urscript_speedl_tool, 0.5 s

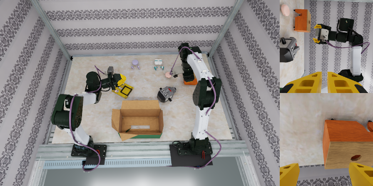R 302 814 591, 29 95 11, -6 -9 99, 61. L -104 743 519, 95 2 32, 1 -100 3, 6. Camera 956, -1 87 49, 100 1 0

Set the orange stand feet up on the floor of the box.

speedl(in_tool([-0.096, 0.050, 0.019, -0.11, 0.29, 0.22]), a=5) # right
rq_move(69) # right
speedl(in_tool([0.000, -0.001, 0.000, 0.00, 0.00, 0.00]), a=5) # left
rq_move(237) # left
